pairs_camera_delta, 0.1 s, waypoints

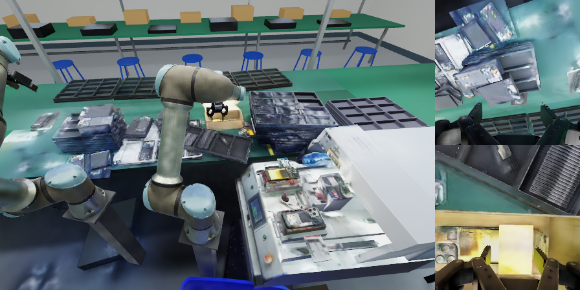R -1 -171 1300, 1 73 69, -99 10 -8, 67. L -814 -242 824, 9 31 95, -98 -12 14, 88. Camera 1566, -1 -73 -69

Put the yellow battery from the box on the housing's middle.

R: position x=-4 y=+7 z=+7 rotation rx=-0.2 ry=+0.2 rz=-0.1 grip=+1 | L: position x=-1 y=+1 z=+0
